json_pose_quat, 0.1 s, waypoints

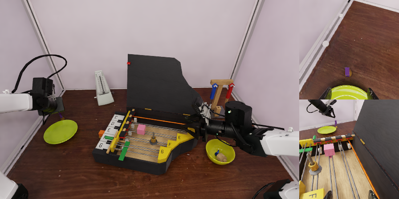R 265 -151 170, 46 85 -26, 88 -48 -1, 45. L 437 452 112, 67 26 -70, 36 -93 -1, 47. Camera -163 -8 630, 78 -1 -62, -2 -100 -1
{"right": {"position": [0.265, -0.151, 0.170], "rotation": [0.313, -0.684, -0.402, -0.523], "gripper": 0.045}, "left": {"position": [0.437, 0.452, 0.112], "rotation": [0.074, -0.906, -0.169, -0.381], "gripper": 0.047}}

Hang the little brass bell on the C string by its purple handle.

{"right": {"rotation": [0.310, -0.684, -0.405, -0.521]}, "left": {"position": [0.437, 0.455, 0.104], "rotation": [0.080, -0.906, -0.177, -0.376]}}
